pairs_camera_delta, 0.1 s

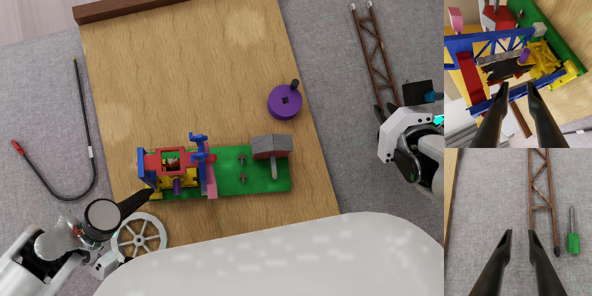R 260 -62 761, -16 -52 84, 98 -17 8, 15. L -109 68 659, 64 -45 62, -41 49 77, 18. Camera 781, 0 -20 -98

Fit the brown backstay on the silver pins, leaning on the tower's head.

R: position x=+5 y=-9 z=+10 rotation rx=-2.3 ry=+1.9 rz=+2.7 grip=+1 | L: position x=-4 y=+0 z=-2 rotation rx=-1.7 ry=+1.8 rz=-2.4 grip=-1
